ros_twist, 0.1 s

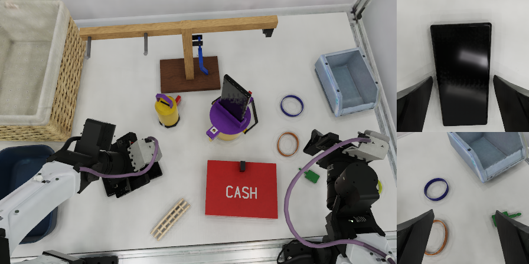R 272 -348 103, 92 -32 -24, -36 -92 -15, 80. L 246 168 24, 14 -49 -86, -96 -29 1, 80. Camera 68 -4 811, 33 -1 -94, -7 -100 -1

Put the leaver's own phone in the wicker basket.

right_twist: {linear: {x: 0.000, y: 0.000, z: 0.000}, angular: {x: 0.00, y: 0.00, z: 0.00}}
right_gripper: {position: 0.080}
left_twist: {linear: {x: -0.004, y: 0.002, z: -0.006}, angular: {x: 0.00, y: 0.00, z: 0.00}}
left_gripper: {position: 0.080}
